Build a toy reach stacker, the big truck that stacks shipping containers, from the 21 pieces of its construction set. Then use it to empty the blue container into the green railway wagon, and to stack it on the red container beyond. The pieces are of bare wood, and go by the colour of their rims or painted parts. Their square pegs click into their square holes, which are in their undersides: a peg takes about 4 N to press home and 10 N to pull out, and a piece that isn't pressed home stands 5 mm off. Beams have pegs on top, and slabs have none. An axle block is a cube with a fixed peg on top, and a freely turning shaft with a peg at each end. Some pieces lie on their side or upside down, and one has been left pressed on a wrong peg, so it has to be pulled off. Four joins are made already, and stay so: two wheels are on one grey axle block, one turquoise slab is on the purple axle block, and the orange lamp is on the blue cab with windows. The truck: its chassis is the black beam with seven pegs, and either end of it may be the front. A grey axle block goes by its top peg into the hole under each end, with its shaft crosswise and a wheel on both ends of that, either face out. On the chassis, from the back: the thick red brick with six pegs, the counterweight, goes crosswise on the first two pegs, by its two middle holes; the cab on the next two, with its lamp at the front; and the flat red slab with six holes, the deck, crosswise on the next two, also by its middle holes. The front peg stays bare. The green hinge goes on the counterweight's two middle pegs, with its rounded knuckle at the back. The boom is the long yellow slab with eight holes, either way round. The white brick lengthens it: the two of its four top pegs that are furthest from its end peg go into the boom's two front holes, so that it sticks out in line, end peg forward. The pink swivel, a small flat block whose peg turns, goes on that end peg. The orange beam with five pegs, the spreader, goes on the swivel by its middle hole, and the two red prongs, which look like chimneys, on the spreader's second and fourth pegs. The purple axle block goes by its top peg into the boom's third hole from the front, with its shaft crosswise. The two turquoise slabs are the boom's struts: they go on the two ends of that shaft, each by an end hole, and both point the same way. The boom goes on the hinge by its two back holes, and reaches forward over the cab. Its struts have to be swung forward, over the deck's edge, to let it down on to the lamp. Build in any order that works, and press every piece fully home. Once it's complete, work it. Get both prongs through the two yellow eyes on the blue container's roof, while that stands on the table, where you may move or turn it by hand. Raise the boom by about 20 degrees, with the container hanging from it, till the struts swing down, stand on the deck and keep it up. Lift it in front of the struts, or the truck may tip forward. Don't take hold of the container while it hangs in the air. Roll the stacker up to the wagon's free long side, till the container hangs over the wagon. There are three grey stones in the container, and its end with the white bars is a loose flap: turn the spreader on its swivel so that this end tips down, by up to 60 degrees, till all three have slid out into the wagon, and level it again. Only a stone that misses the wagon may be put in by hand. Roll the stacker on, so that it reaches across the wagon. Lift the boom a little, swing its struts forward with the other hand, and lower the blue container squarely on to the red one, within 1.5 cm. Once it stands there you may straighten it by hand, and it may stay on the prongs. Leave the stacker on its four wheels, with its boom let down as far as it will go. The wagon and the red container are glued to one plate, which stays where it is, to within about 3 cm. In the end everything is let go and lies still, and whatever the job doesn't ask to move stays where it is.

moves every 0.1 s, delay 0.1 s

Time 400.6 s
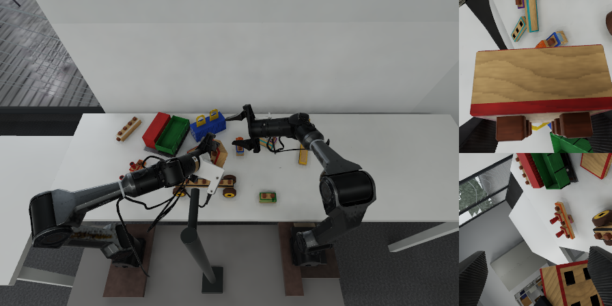C557 R500663377412542523526583451083 L488668358539564566458577451063

L497518498509508530490
L497516498509508531490
L496514499510507531490
L495513499511507531490
L494512499512506531490
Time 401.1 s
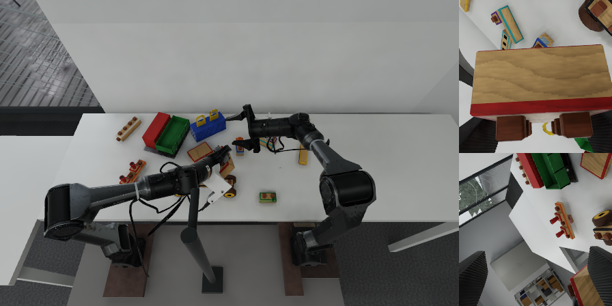C557 R500663377412542523526583451083 L493672354532567566431565468063

L493511499513506531490
L492510501513506531490
L491510502513506531490
L491510503514505532490
L490510504514505532490
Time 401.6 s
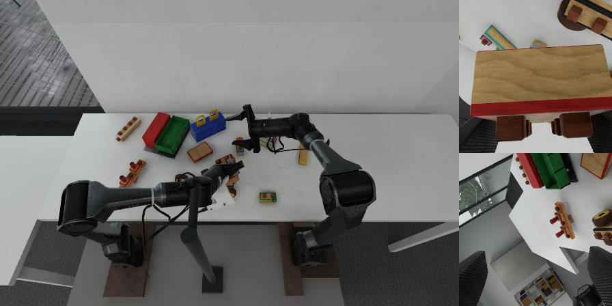C557 R500663377412542523526583451083 L498677350525568568411545488063

L489511505514505532490
L488511507515505533490
L486518513512502530490
L484521518510500526490
L481520520508498523490
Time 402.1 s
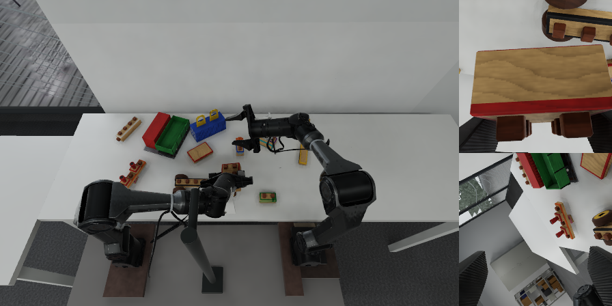C557 R500663377412542523526583451083 L502686348517569570402520505063

L481514520508497520490
L480510518508496516490
L480507516508495514490
L479505515508495512490
L478504515508495512490
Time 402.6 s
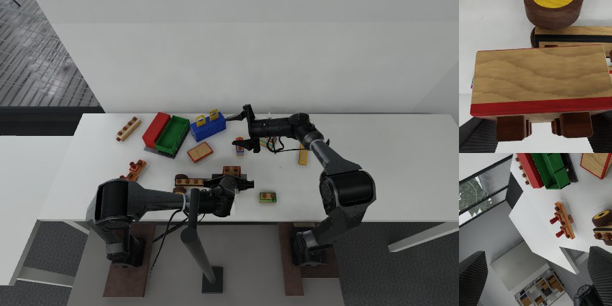C557 R500663377412542523526583451083 L503693351513571569401512507063

L477503514508494512490
L476504514508494512490
L476504514508494512490
L476503514508494512490
L476500513508494512490
